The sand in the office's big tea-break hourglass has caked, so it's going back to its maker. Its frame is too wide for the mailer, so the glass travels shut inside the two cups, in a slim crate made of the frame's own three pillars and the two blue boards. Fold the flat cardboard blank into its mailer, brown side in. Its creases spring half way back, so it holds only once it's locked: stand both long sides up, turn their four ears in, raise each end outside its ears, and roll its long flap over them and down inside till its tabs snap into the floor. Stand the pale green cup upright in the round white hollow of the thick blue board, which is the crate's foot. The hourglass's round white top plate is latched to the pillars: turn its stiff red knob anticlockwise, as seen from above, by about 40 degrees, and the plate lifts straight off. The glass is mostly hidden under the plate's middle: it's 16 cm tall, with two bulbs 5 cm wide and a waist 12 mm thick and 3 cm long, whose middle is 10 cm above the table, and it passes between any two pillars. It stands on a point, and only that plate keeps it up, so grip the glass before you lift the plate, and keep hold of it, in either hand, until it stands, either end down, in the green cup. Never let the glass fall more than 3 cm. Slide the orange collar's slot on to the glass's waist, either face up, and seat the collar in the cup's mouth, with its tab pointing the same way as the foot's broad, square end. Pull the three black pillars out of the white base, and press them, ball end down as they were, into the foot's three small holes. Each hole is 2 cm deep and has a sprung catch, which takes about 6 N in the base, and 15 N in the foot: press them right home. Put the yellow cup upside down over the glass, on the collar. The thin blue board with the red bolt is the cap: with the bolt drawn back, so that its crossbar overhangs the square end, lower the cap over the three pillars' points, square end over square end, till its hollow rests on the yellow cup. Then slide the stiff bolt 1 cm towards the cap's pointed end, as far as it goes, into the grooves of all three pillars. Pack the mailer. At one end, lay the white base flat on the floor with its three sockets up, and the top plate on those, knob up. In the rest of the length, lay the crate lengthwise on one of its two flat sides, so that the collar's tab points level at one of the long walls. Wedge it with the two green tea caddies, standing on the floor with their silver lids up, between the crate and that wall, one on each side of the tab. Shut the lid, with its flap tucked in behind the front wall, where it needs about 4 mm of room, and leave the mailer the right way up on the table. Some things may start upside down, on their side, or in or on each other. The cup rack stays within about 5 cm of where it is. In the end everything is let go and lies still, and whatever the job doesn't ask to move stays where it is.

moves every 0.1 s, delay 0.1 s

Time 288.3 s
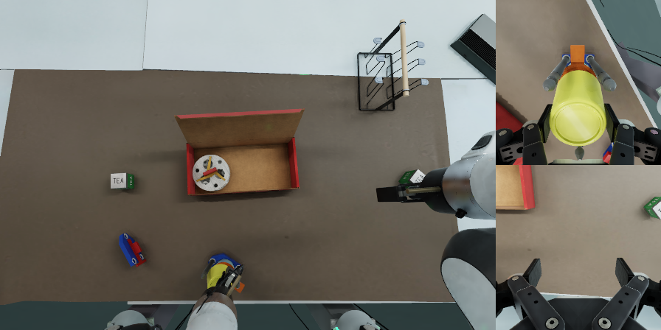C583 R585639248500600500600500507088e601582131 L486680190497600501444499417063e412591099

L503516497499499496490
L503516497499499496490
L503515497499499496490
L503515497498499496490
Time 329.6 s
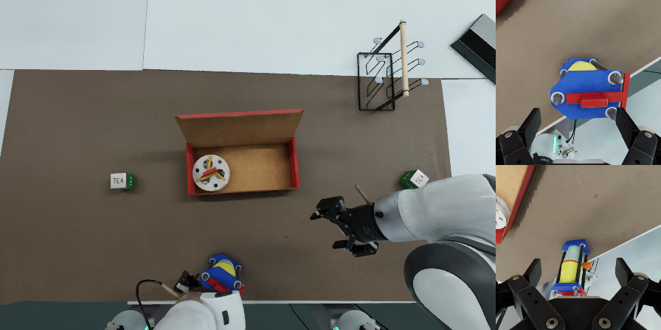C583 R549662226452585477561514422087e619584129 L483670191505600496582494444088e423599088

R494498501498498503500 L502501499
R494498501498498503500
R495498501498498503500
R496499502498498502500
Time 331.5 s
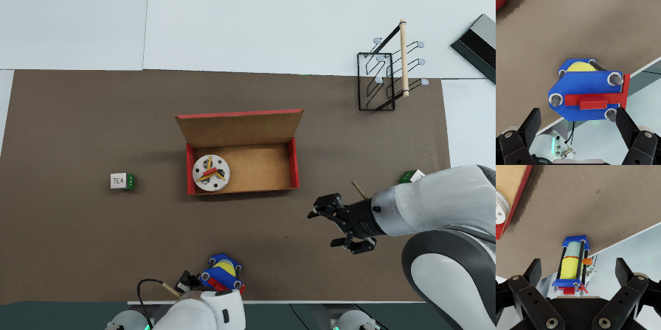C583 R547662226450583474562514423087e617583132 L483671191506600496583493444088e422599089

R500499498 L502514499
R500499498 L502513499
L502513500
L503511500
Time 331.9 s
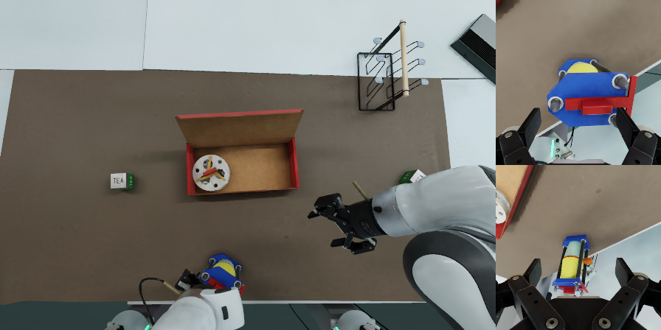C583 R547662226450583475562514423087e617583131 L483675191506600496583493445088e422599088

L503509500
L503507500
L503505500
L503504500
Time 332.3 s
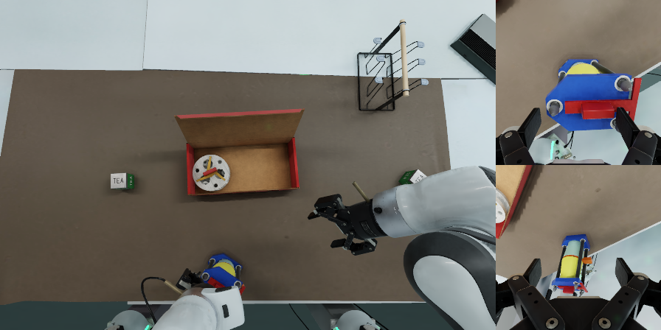C583 R547662226450583474562514423087e617583131 L483676191506600496583493445088e422599088

L503504500
L503504500
L500503502500500500483
L497502503500500500483
L497500504500500500460
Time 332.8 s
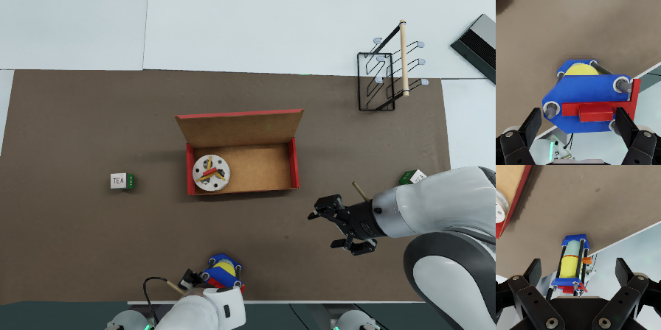C583 R547662226450583474562514423087e617583131 L483677191506600496583493445073e422599088

L497500503500500500460
L497500503500500501460
L497501502500501501460
L497501502500501501460
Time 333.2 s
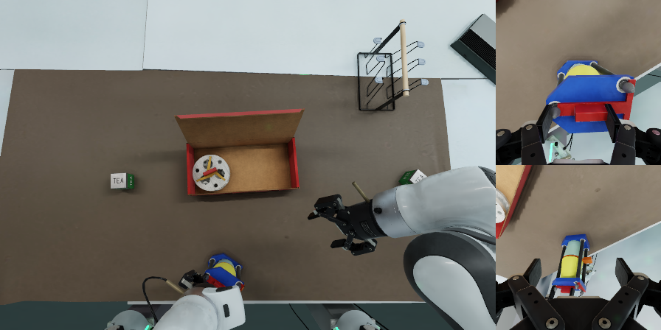C583 R547662226450583474562514423087e617583131 L483677191507600497583493445065e422599088

L497501502500501501460
L497501502
L497501502
L497501501
L497501501
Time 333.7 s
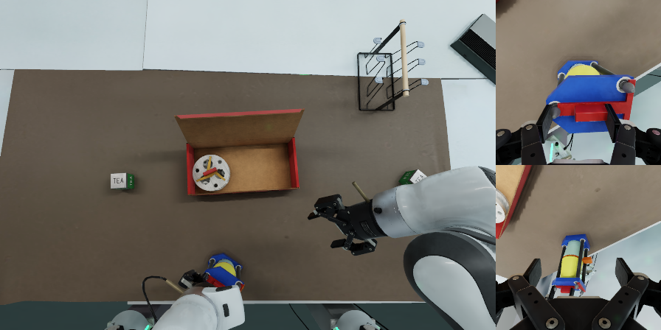C583 R547662226450583474562514423087e617583131 L483677191507600497583493444065e422599088

L498501501
L498501500
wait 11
R490503499495501507500 L498486500
R479506497490502513500 L498471500
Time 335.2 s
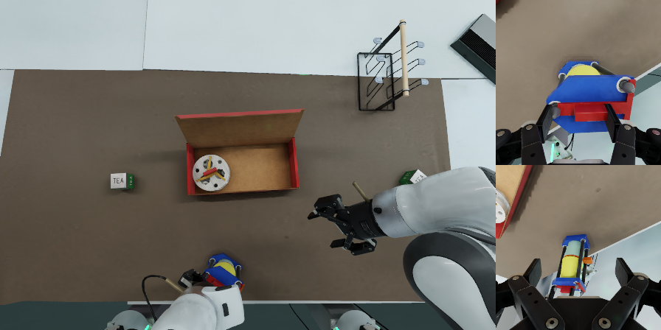C583 R547662226449582474562514423087e617583131 L483677192507600497583493444065e422599089

R469510496487503516500 L498456504500502501490
R466515497487502516500 L498443509500504501490
R463517499487500515500 L498433514501506500490
R473514501491499510500 L500442513502504499490
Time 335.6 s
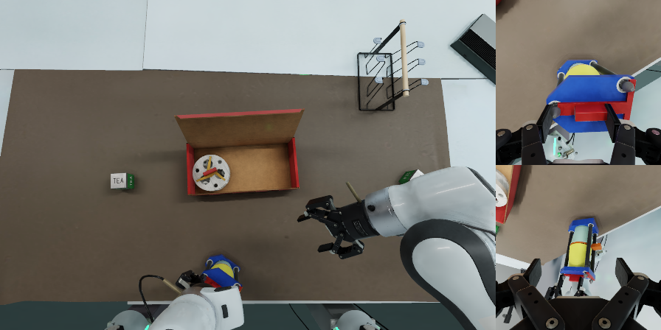C583 R537663223435569468555514417087e615583134 L482670192505600495581493442065e423599089

R473513502491499510500 L500445519502505499490
R470510502491499512500 L499447524501506499490
R465510501490500514500 L498444530500507500490
R475510503493499511500 L499451525499505499490
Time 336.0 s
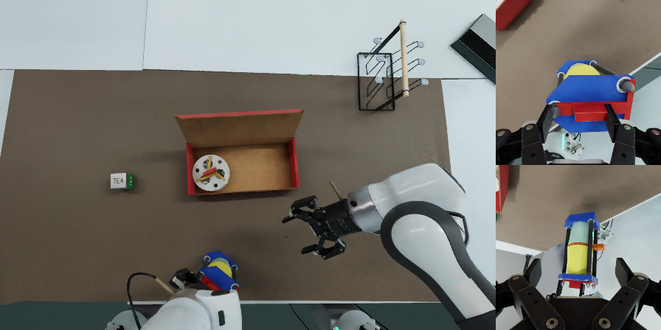C583 R528665221427558463552511415087e610583139 L481660197504600497578495437065e424597093

R471512502492499512500 L499452529499506499490
R465511500490500514500 L498454532499507499490
R466510500491500514500 L498457530499507499490e486479541
R462514499490501515500 L498458530500507499490e485480541
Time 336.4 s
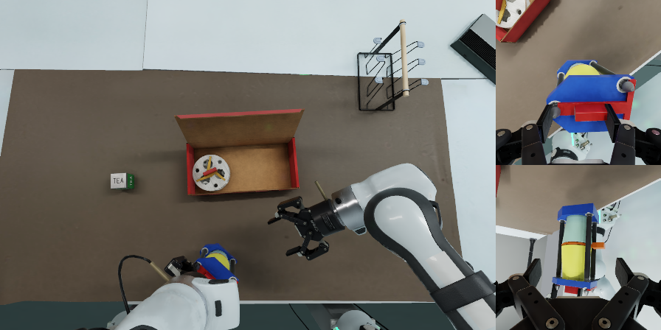C583 R518667220421545460549508413087e603584145 L480653205504600496574494433065e423593101

R460514499490501516500 L498461528500508499490
R463513499491501515500 L498465524500507499490
R467512499491501514500 L499470516500505499490
R471509500492501514500 L499474510
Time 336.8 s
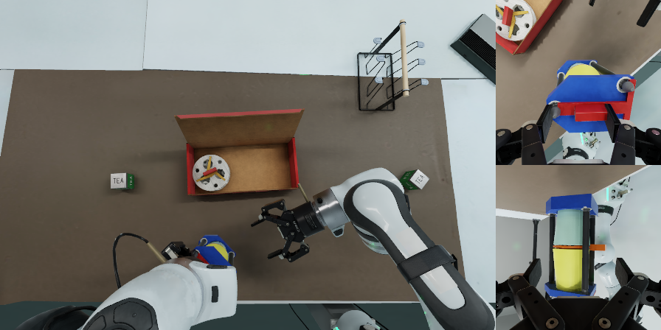C583 R507670218414529458545504411087e595586150 L480648211505600495569493428065e422589108

R475507500493501513500 L499476506
R479506501495501512500 L498477505
R485505503497501509500 L498477504
R488503503498501510500 L499480504
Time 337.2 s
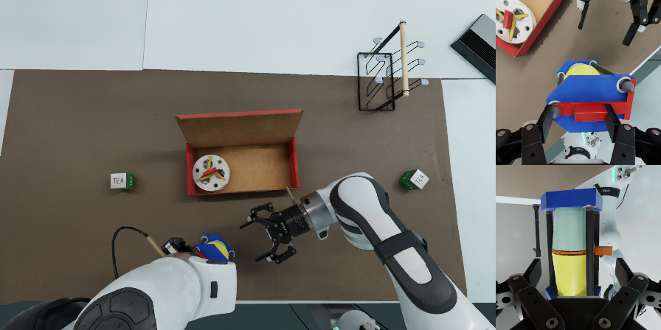C583 R501671216411518457544500410087e590588154 L479646212505600495568493427065e421588110

R489501503497501510500 L500486503
R489501503496501511500 L502494501
R489503503496502511500 L503500499
R490505504496502511500 L503503499
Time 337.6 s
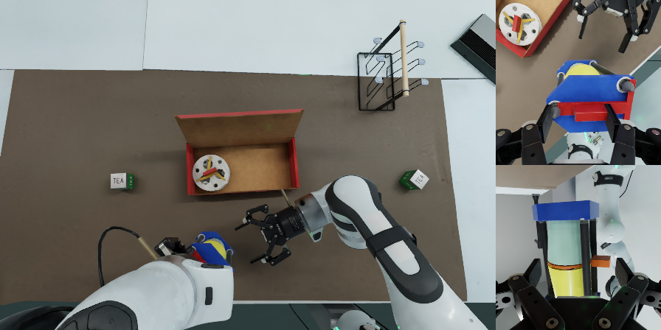C583 R497670215410509457543498410087e587589156 L479641213505600496567493426065e420588111

R492505505497502510500 L502503499
R495505506499501508500
R498504507501501506500
R499502508502501505500
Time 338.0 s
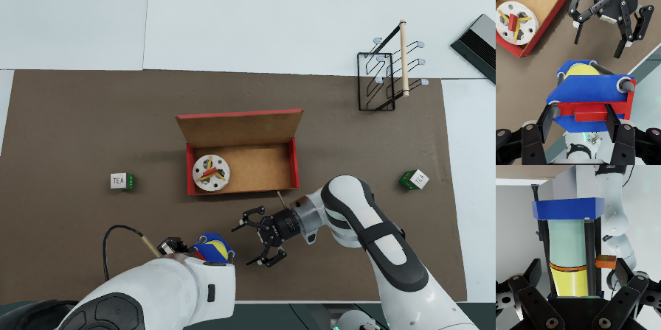C583 R496672214409503458542496409087e585590158 L480642213505600494568492427065e419588112

R499500508502501505500
R499500508502501505500
R499502507502500504500
R499503506
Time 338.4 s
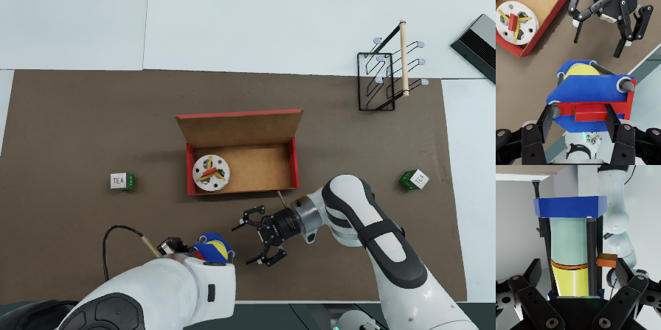C583 R496671215409500459541498409087e584591159 L480642213505600494568492427065e419588112

R498503504
R497502503
R498500501
hold
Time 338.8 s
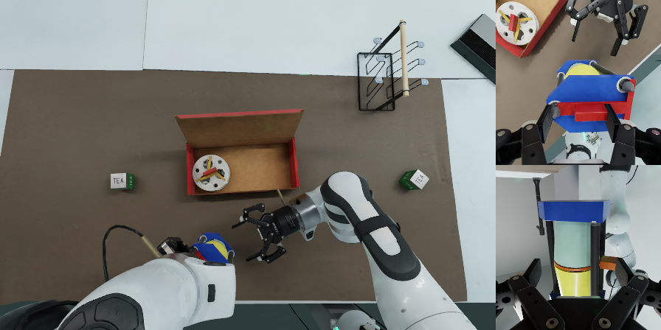C583 R495672216409500458542500409087e582592161 L480642213505600495568492427065e419588112

R500498500
R501498499
R501499499
R501499499
R501499499
R501499499
R501499499
R501499499
R501499499
R501499499
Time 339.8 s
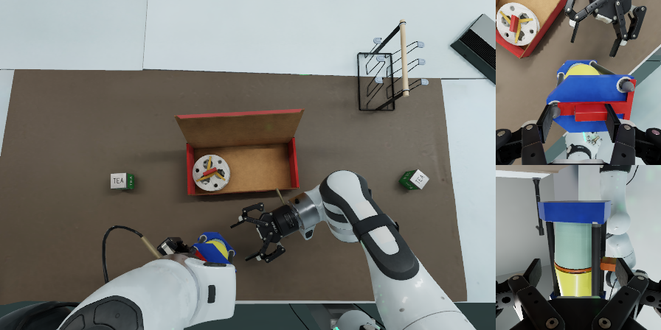C583 R495672216409500458542500409087e582592161 L480642213505600495568493427065e419588112

R501499499 L499502499
R501499499 L499502500
R501499499 L499502500
R493498496500501501500 L499502500
R485498493501501503500
R480498491501501503500
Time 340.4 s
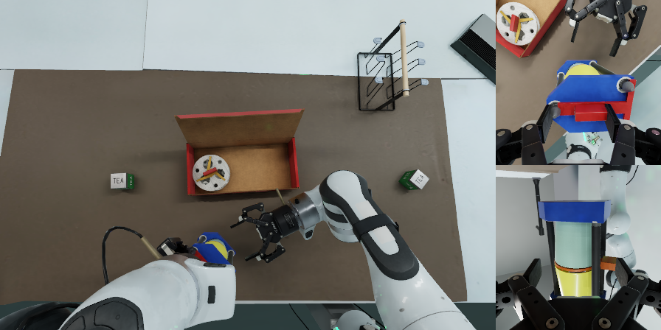C583 R494672216409499458542500409087e582592161 L480642213505600495568493427065e420588112

R477499489
R475502488
R474503489
R475504490502502500500
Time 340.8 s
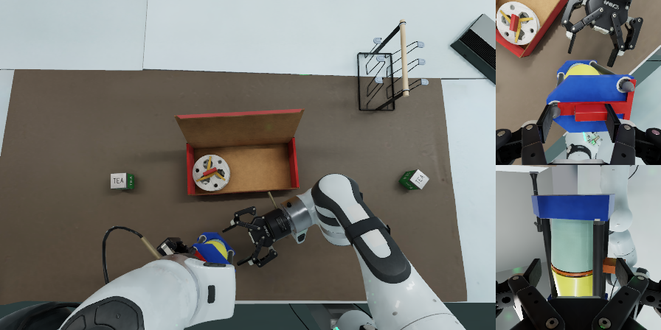C583 R488671213410497458542500409087e581592160 L480642213505600495568493427065e420588112

R482504493502502500500
R485503494502502499500
R487503495502502499500
R487503496502502500500
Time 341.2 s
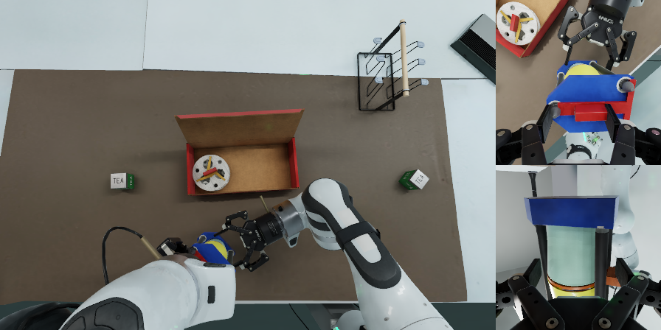C583 R484671211410497457543500410087e579592159 L480642213505600495568493427064e420588112

R486502495502502500500
R486502495502502500500
R486503495503502499500
R488503496503502499500
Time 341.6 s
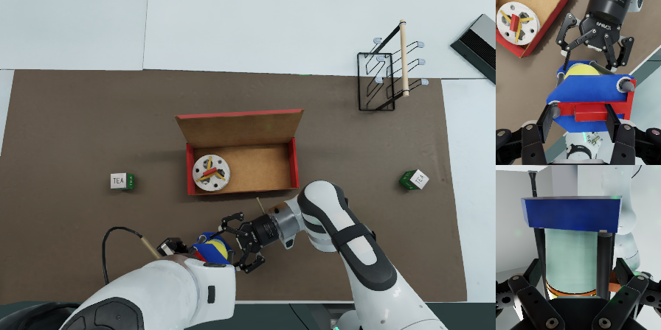C583 R481671210409497458542500409087e579592159 L480642213505600495568493427064e420588112

R490502497503502500500
R491501498502502500500
R493501499502502500500
R494501499502502500500
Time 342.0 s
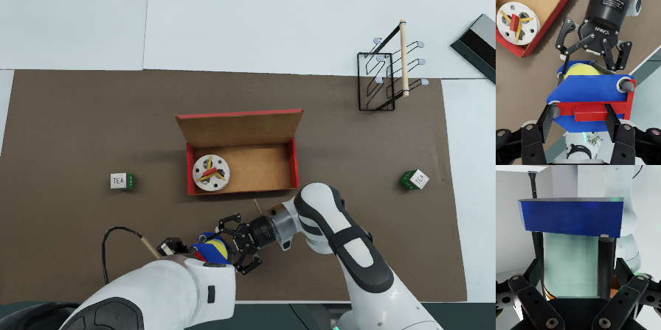C583 R480671209409497458542500409087e579592159 L479642213505600495568493427064e420588112

R494502499502502500500
R495502499502502499500
R496502498
R497500498
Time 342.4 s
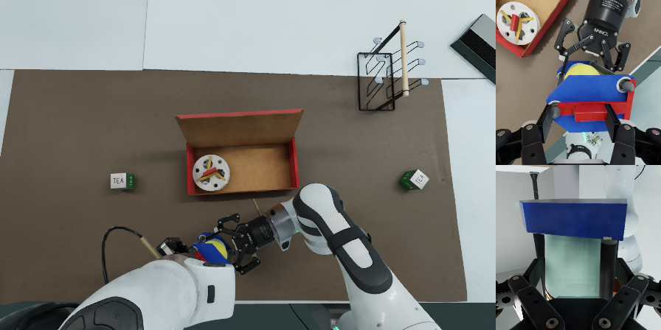C583 R479672209409498459541501409087e579592158 L479642213505600495568493427064e420588112

R499499498501501500460
R501499499501500501460
R502500500500500501460
R502500500500500500460
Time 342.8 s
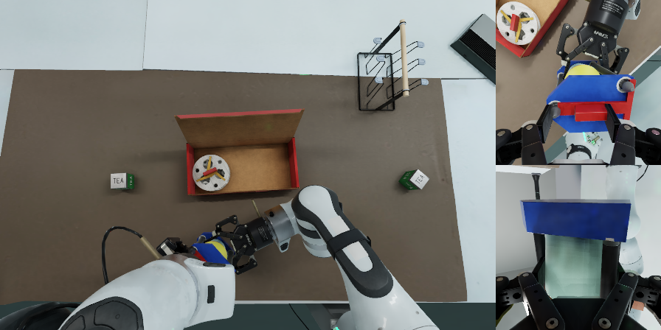C583 R478671209409498460540501409075e579592158 L479642213505600495568493427064e420588112

R501500500500500500460
R501500500500499500460
hold
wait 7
L500500500500500500522
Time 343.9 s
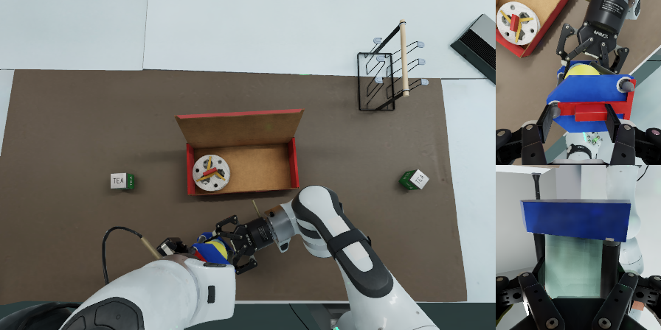C583 R478671209409498460540501408075e579592158 L479642213505600495568493427064e420588112

L500500500500500500522
L500500500500500500522
L500500499499500500515
R498494502 L500504497
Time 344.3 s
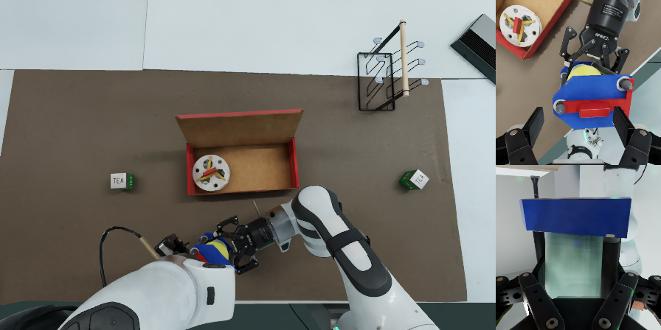C583 R479674208409500459541501409075e579592158 L480641214505600497568494427086e420588111

R498490502 L500506496
R498489502 L500507496
R498489502 L500507496
R498491502 L500506497
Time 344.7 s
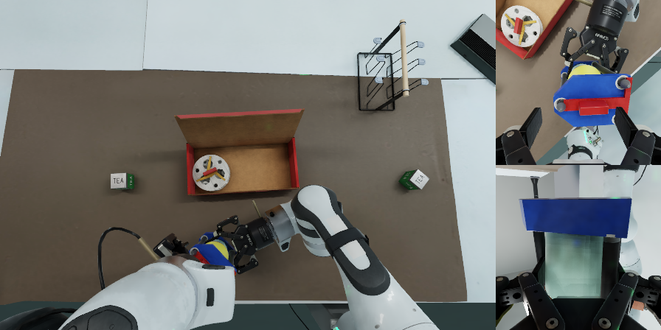C583 R479673208409499458542502409075e578592158 L479641213505600497568494427086e420588111

R499494501 L501505498
R500496500 L502503499
R500497500 L503502499
R500497500 L502491500
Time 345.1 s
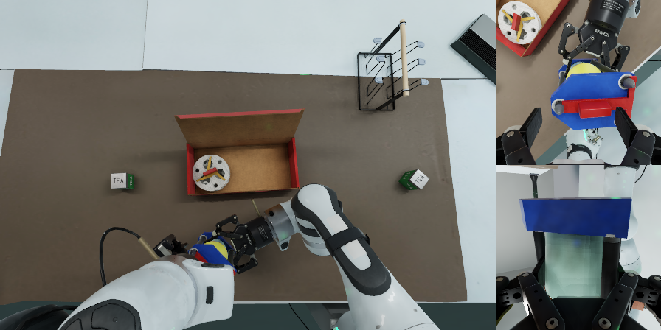C583 R479672209409499458542502409075e578592158 L479642213504600496568494427086e420588111

R500497500 L502481501
R500498500 L501466503
L500453505
L499460507
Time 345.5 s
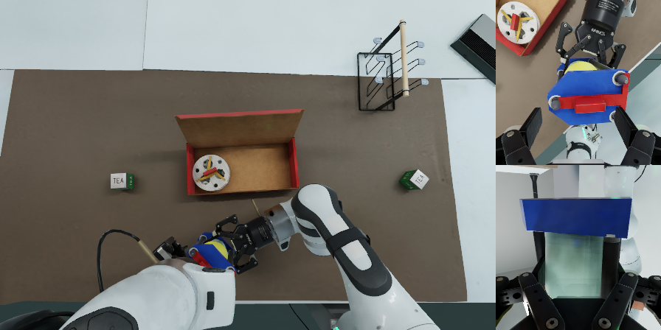C583 R478672209409499458542502409075e579592158 L479637211505600495568493427086e420588112

R504500507502503495490 L485470516500496500494
R508501514505505489490 L472481524500492501494
R510501516506506487490 L467488526499491502494
R515499519507505485490 L463498528499490503500
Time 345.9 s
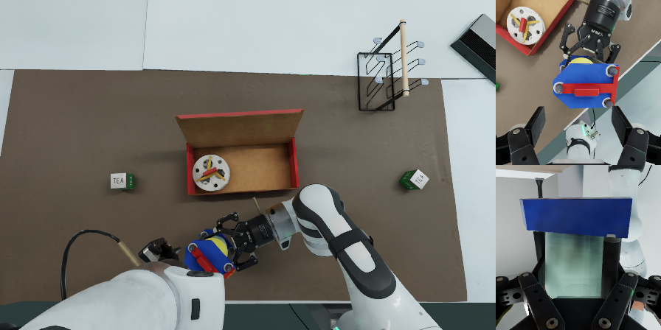C583 R479672213407505463537501407075e581591156 L475630215507600496571492430080e420587114

R519499521508505484490 L462506528500490503500
R522501526508505483490 L460512528500490504500
R523503529508505482490 L458519528501489504500
R523503531508504482490 L458523529502489504500
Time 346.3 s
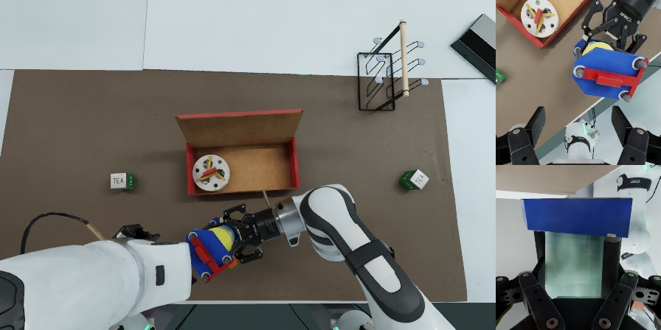C583 R484671220407521470531501405075e587588152 L465633222507600494577491436080e420587116

R521503533509504482490 L459526529502489504500
R520503535509504482490 L459527528502489504500
R519503537510504482490 L459528528503489504500
R519503537510504482490 L459528527503489504500
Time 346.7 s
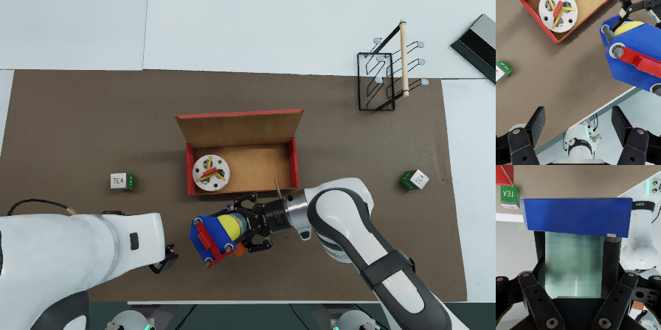C583 R490671229411538476526501403075e591586150 L454640228507600495583491444080e419587117

R519503538510504482490 L459529527502489504500e492496510
R519502539510504482490 L459529526502490505500e491496512
R519502540510505482490 L460529527502490504500
R519502540510505483490 L462531527502489504500
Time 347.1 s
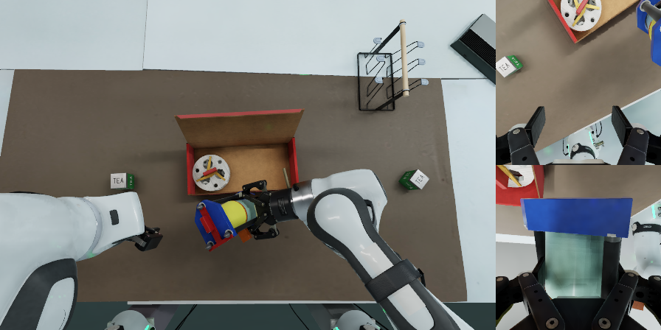C583 R496672238417554484521504402075e592586149 L444649235506600496588493452080e419586120

R519502541510505483490 L462532527501489504500
R519503540510504482490 L462532526501489505500
R519503541510504482490 L462532526501489505500
R519504543510504482490 L463532526501489504500
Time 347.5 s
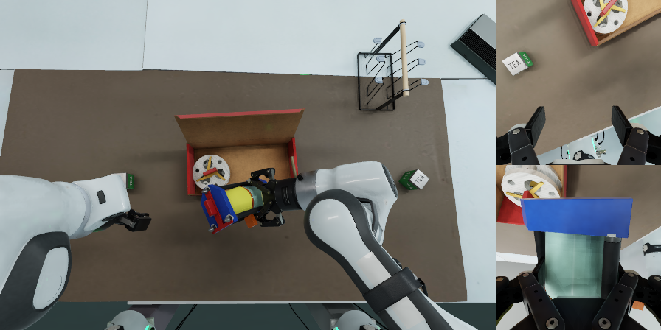C583 R502673247426567492516506401075e593586149 L434658241506600497592493461080e417585124

R518505544511504482490 L463532525502489504500
R518508546511504481490 L463533525502490504500
R517511548511504480490 L464534524501490505500
R516513549511504480490 L464535524501490505500
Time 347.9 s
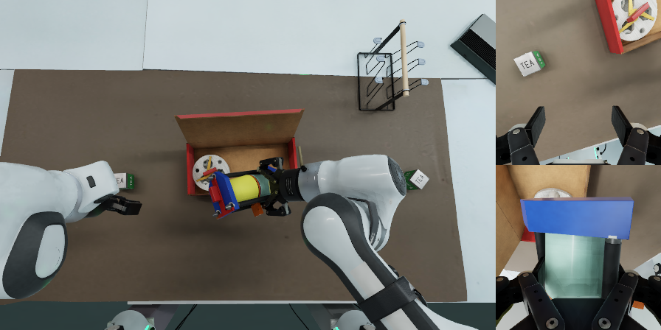C583 R509673255437578501511510401075e592586150 L424668247506600498595494471080e415584129

R515515550511504480490 L466536524501490505500
R514517551512504480490 L467537525501490504500
R514517551512504480490 L467537524501490504500
R513519550512504480490 L468539524501490504500
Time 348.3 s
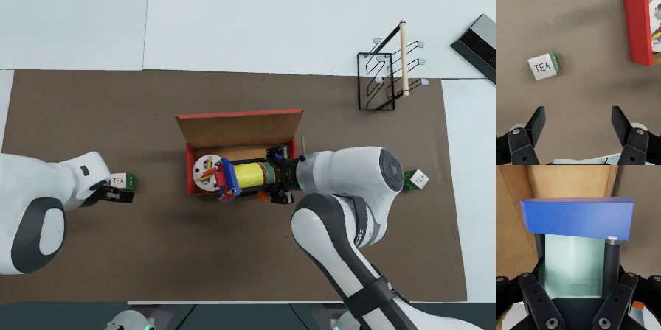C583 R515677265451587509507514401075e589587152 L415678252505600499598495480080e412584136

R512521549512503479490 L470540523501490504500
R511521547512503479490 L472540523501490504500
R505516539511501484490 L480529518500493504500
R502516534511501484490 L484527516501493504500
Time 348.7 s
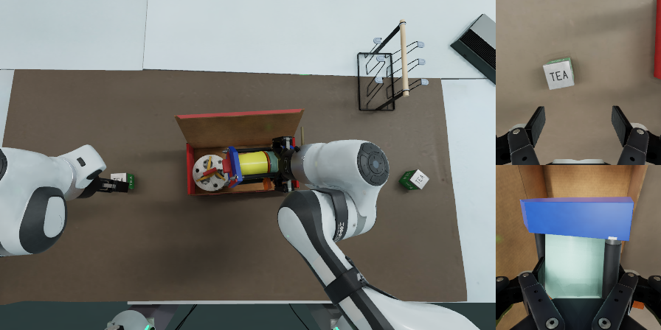C583 R521683273466593516503518402075e584589155 L407689257504600499599496490080e407584143

R501516530511500484490 L486524515501493504500
R500515528511500483490 L487523514501493504500
R499513527511500484490 L487522513501494504500
R498509525510499487490 L490518511501496504500
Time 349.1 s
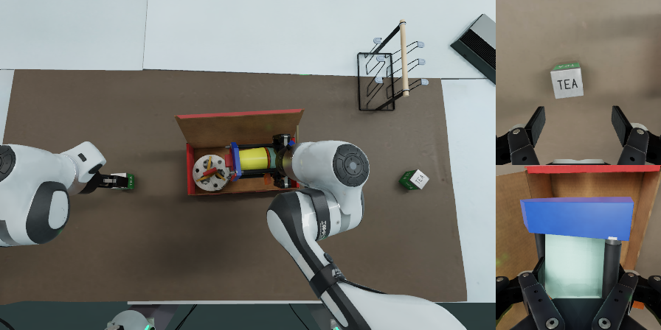C583 R522688276477595520501521402075e580591157 L404695259504600498600496497080e404585148

R497507524510498487490 L492516510501496504500
R497506523510498487490 L494515509502495504500
R497505522511498487490 L494514508502495504500
R496505522511498487490 L494514507502495504500
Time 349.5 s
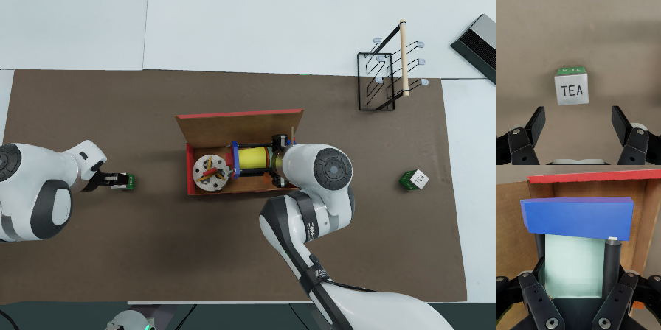C583 R523691277485596523500523403075e577592158 L403699260504600499600496501080e402585151

R495505521511498487490 L494514507501496504500
R495505521511498487490 L494514508501496504500
R495503521510497488490 L495512508501497504500
R495500521509496490490 L496509508502498503500
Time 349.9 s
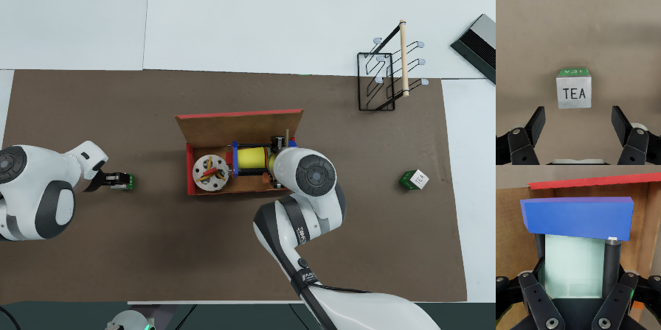C583 R523694277493596526499526403075e575593157 L402701260503600499600497505080e401585152

R495497521509495492490 L496507507502499503500
R496495521508495493490 L496505507502499503500
R496494521508495493490 L497504506501499503500
R495494520508495493490 L497504506501499503500
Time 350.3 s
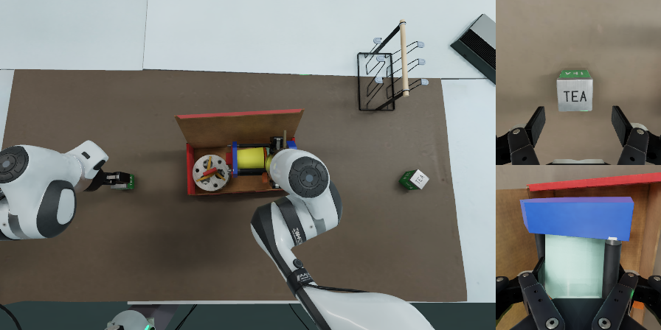C583 R524694278495596527500527404075e573594158 L402702261502600499600498506080e401586153

R494496517507495495490 L498504505
R494499512505497496490 L499504504
R498502507502498498490 L499502503
R501501503 L499501502
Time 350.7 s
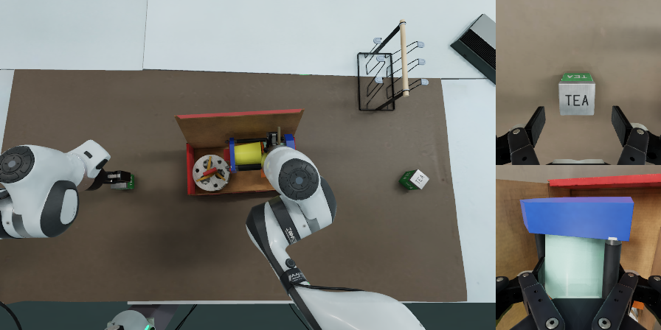C583 R521693282498595532505532406075e571595158 L402704262500600500600500506080e400586154

R503500501
R503498499 L500498501
R502498498 L501498501
R501498497 L501498501
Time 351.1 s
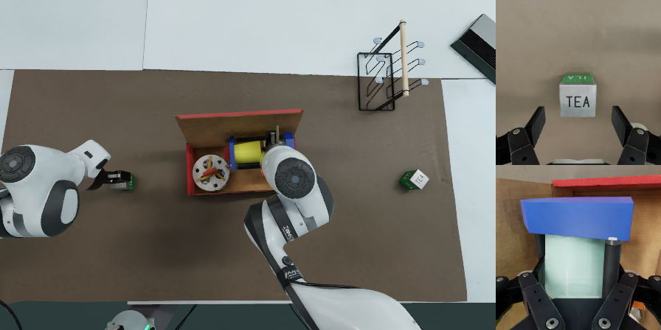C583 R522693283499594533505533406075e570596159 L401704262500600500600500506080e400586154

R500498497 L500498501
R500498497
R500498497
R500498497
R500499497
